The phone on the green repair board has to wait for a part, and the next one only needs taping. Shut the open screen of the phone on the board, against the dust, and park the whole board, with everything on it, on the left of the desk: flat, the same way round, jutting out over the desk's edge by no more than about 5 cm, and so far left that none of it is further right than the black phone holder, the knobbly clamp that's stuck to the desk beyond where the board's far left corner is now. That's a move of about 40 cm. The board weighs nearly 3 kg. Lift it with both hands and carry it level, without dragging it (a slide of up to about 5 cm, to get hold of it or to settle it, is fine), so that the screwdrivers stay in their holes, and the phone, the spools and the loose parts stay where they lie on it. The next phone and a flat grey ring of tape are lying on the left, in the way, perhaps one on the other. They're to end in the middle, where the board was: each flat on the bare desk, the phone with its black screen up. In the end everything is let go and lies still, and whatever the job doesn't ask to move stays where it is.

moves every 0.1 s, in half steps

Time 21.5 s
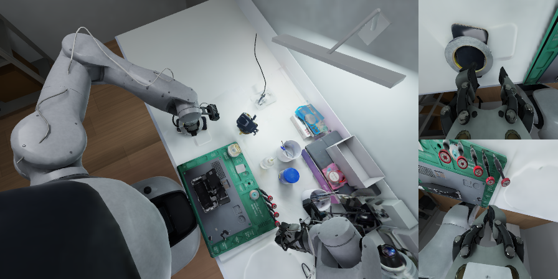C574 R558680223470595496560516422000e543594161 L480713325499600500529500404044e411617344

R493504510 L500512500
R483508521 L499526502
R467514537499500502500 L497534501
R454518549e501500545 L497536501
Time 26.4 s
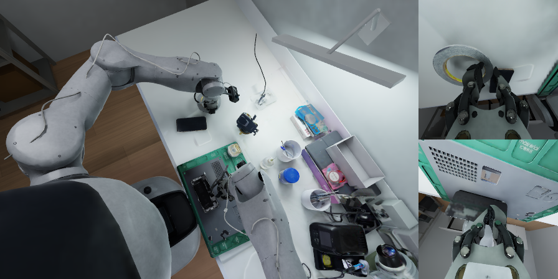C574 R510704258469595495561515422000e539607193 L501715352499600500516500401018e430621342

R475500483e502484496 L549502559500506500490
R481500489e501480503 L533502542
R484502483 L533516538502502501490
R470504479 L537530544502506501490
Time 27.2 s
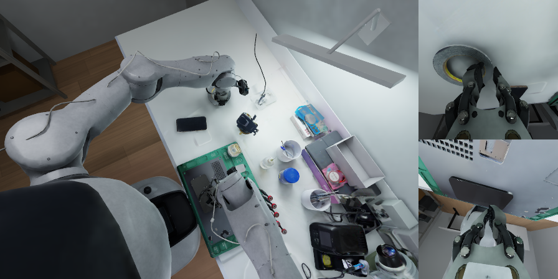C574 R500707252469595496560516422000e540605192 L512722364499600501512501401018e448626334

R472532484 L496520500
R476518484498502499514 L499508502500502500517
R483498485498502499506e498478508 L500504500500502500517
R501480474501504498506e505456489 L500502500500500500514
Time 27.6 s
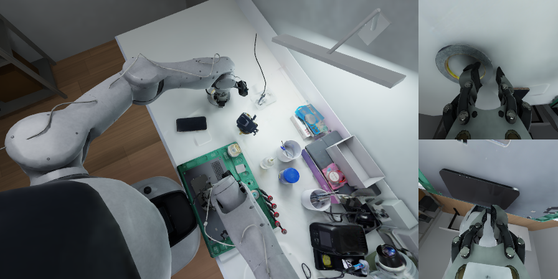C574 R496709249469595496559516421006e540605191 L512724364499600501512501401032e449627333

R522472455502504490500
R529486439502510490505
R530500432502512490500
R529510430501512489500e509470449
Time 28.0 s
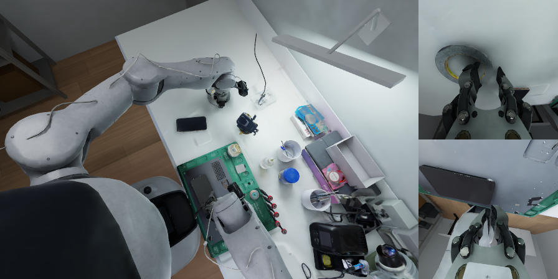C574 R502707238476597499555513418009e543600181 L512724364499600501512501401033e449627333

R526510431501512489510e505464456
R532510429501510489510
R530510428501510489507
R517506455501508494500
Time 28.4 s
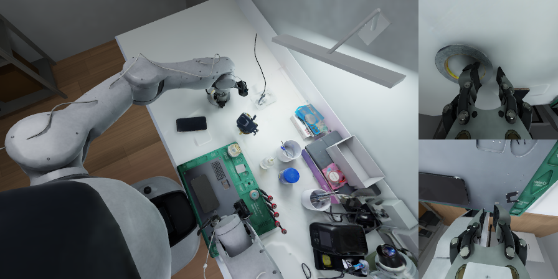C574 R507709225484599501551509414019e544596172 L512724364499600501512501401033e449627333

R517506455501508494500e500478473
R525510443502510490500e497474465
R530512428501510489500
R517506455500508496500
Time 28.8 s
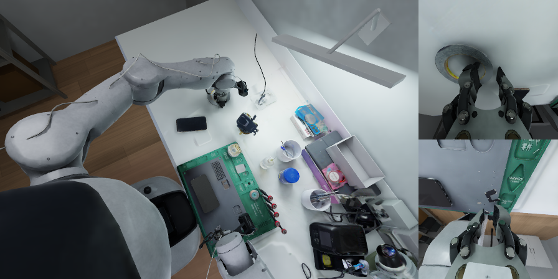C574 R512711214490599503546507411019e543593164 L512724364499600501512501401033e449627333

R514506462502508496500
R517506464503506493500
R514506458501506494500e495486478
R510504469500506496500e496484489
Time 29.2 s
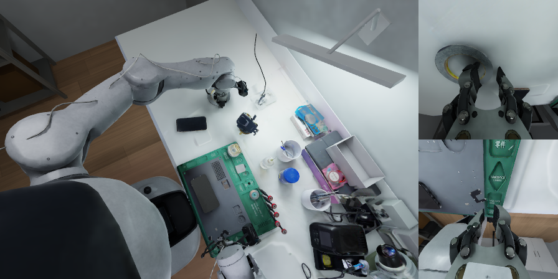C574 R515713207495600505542507410019e543591159 L512724364499600501512501401033e449627333

R510504474
R507502481501502498500
R506502483502504496500
R504502487
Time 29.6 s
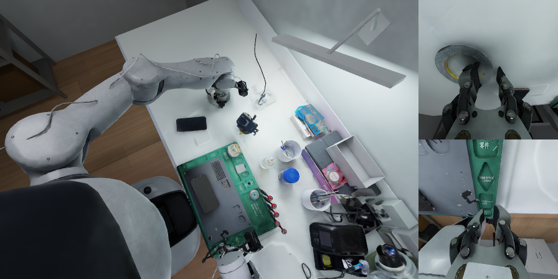C574 R516713203497600505541506409019e542590157 L512724364499600501512501401033e449627333

R503502488e498492499
R504502491e499490502
R505500489499502497500
R503502488
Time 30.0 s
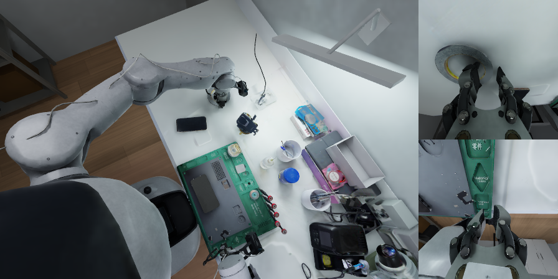C574 R517714201498600505540506408019e542589156 L512724364499600501512501401033e449627333

R500500491
hold
hold
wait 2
L496486498500500500506
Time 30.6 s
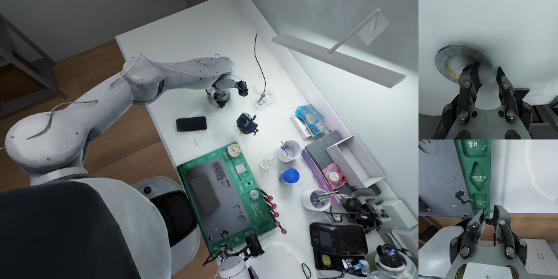C574 R517714201498600505539506408019e542589155 L512724364499600501512501401034e448626334

L495474497500500500506
L477462483500502500518
L461458466500502500515
L447472457498502499523
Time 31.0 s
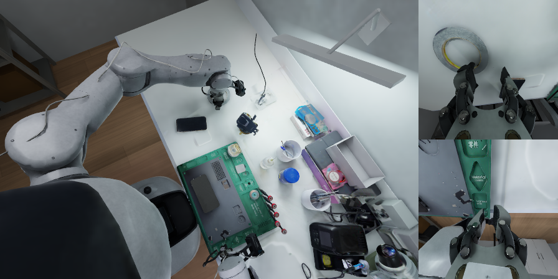C574 R517714201498600505539506408019e542589155 L506717360499600501512501401054e438623339

L443490453498502499516
L438498453498504499510
L460498468
L457498469499502502515
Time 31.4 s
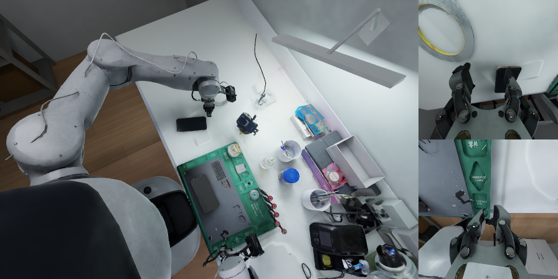C574 R517714201498600505539506408019e542589155 L497716352500600501510501401070e426620343

L449498458499500502514
L436500452499502502509
L456500468
L463500471500502500507
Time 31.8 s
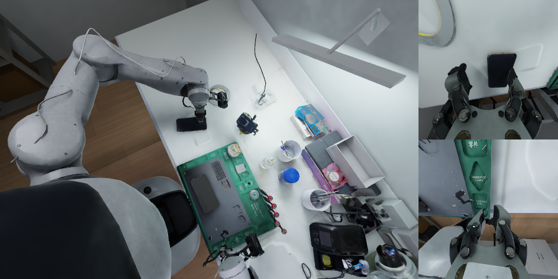C574 R517714201498600505539506408019e542589155 L488715345499600501510501401082e417618345

L465500472500502500507
L461502470
L468500478
L474500481
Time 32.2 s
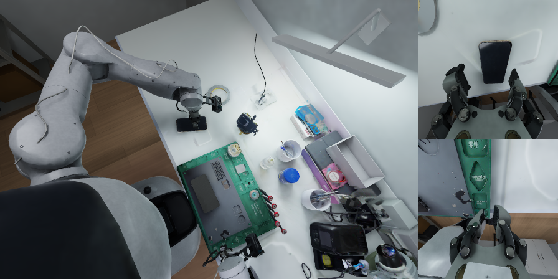C574 R517714201498600505539506408019e542589155 L482715340499600501509501400088e412616345

L480500486
L484500488
L485500490
L486500491e486504498
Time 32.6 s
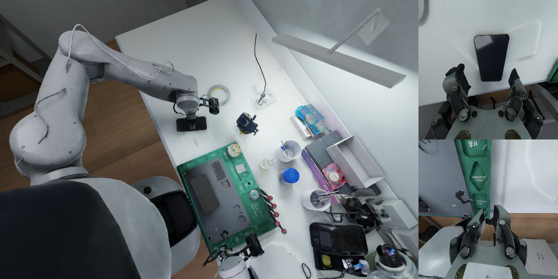C574 R517714201498600505539506408019e542589155 L479715338499600501509501400088e410615345

L486500491e486506498
L489500490
L488500492
L492500494
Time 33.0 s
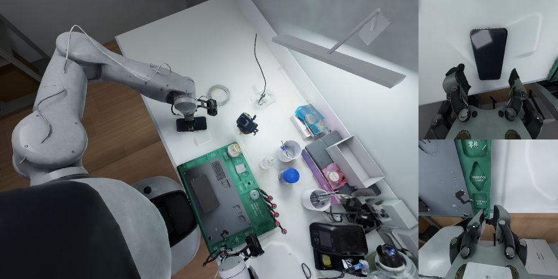C574 R517714201498600505539506408019e542589155 L477715337499600501509501400088e408616345

L495500497
hold
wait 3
L498512499
L501524498
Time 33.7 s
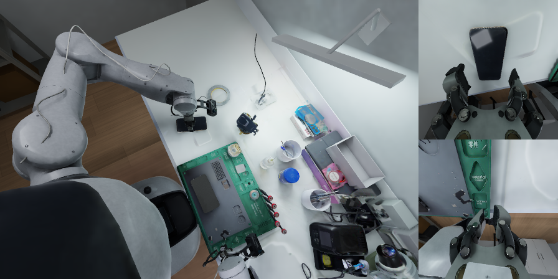C574 R517714201498600505539506408019e542589155 L477716337499600501509501400088e408616344

L499520497
L498518499
L500518500500498500500
L498518499
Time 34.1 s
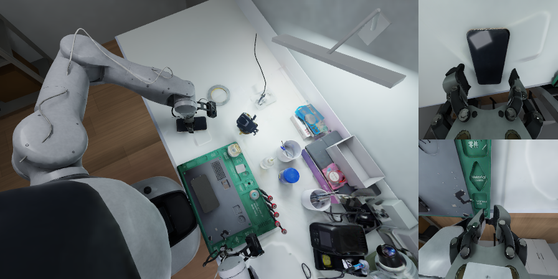C574 R517714201498600505539506408019e542589155 L477720336499600501510501400088e409618344

L498514499
L500514500
L500514500
L500510500
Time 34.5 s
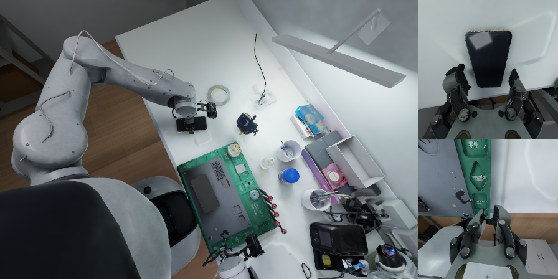C574 R517714201498600505539506408019e542589155 L477722336499600501510501401088e410619344

L498508499
L498510499
L498508499499500502460
L500504500499500502460
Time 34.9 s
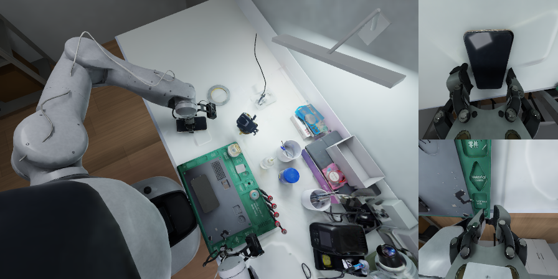C574 R517714201498600505539506408019e542589155 L476724336499600501510501401072e410620344

L500500500500500500460
L500500500500500500460
L500500500500500500460
L500500500500500500460
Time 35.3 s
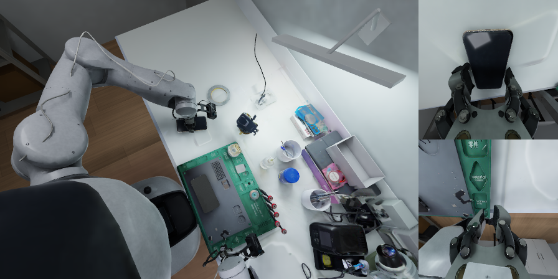C574 R517714201498600505539506408019e542589155 L476724336499600501510501401069e410619344

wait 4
L500486500
L497470501
L484456524501496498490
L473450543501492498490
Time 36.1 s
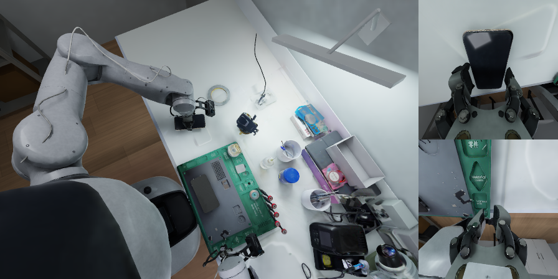C574 R517714201498600505539506408019e542589155 L474718339498600500512501401069e407616344

L460468556500492500490
L459486558501492498490
L453496562501490498490
L467496542500492500490
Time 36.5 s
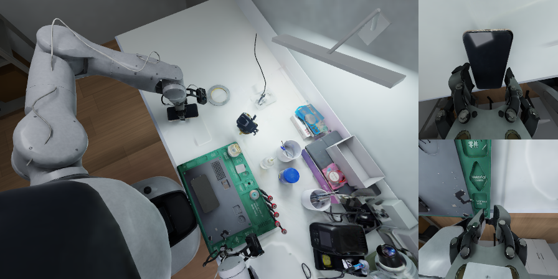C574 R517714201498600505539506408019e542589155 L465715349499600500517500401069e400610344

L469496543500492500490
L463498549500492500490
L451498565502490501490
L466498544500494500490
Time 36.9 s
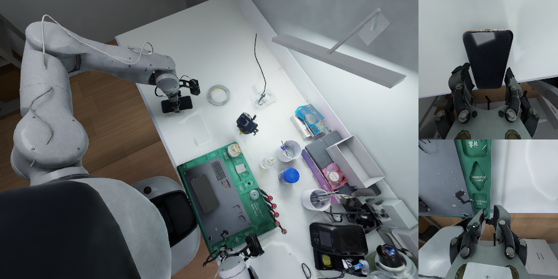C574 R517714201498600505539506408019e542589155 L458715359499600500522500402069e396607344

L464498543500492500490
L459500549500492500490
L449500564502490501490
L465500545502492501490
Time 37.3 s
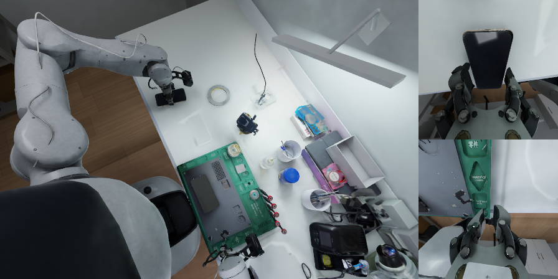C574 R517714201498600505539506408019e542589155 L450715368499600500527500404069e393605343

L464498543502492501490
L460498547500492500490
L448498564500490500490
L463498545500492500490
